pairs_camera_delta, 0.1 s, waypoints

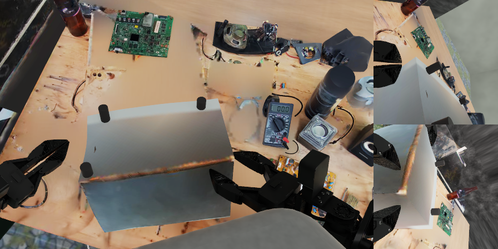R 75 80 763, -69 -39 62, 72 -45 53, 65. L -273 45 819, 55 -55 63, 70 72 1, 0. Camera 975, 0 -36 -93

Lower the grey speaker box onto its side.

R: position x=-2 y=+0 z=-1 rotation rx=+0.1 ry=-0.3 rz=+0.1 grip=-2 | L: position x=+1 y=-24 z=+25 rotation rx=+4.2 ry=-3.8 rz=+3.5
